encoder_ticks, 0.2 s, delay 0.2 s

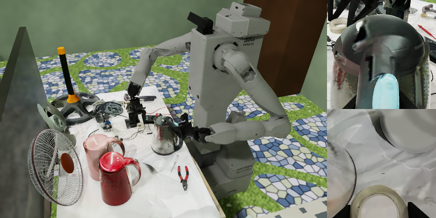R joints -58 -42 80 102 -41 -32 35, 516 58 176, 0 71 -71, 100 -1 -1, 47. L joints -37 29 13 -128 19 11 52, 344 193 200, 50 -83 -25, -86 -51 0, 30. Camera 793 1271 1131, -27 -78 -56, -94 33 0
1385,1574,2961,3204,1586,1680,2449,47,1628,2380,2191,588,2266,2171,2642,30

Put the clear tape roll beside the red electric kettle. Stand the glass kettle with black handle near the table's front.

1374,1684,2974,3079,1638,1719,2509,2,1624,2380,2190,591,2269,2188,2641,0
